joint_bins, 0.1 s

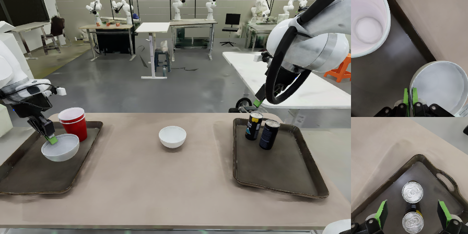R joints -13 -9 11 -129 19 135 -48, 563 -391 187, 28 20 -94, 57 -82 0, 84. L joints -14 -18 15 -145 -11 125 39, 418 379 113, -3 -24 -97, -50 -84 22, 4. Camera -107 -62 551, 84 1 -54, 1 -100 0

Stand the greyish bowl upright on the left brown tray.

128 128 128 128 128 128 128 255 130 131 132 131 129 127 134 0
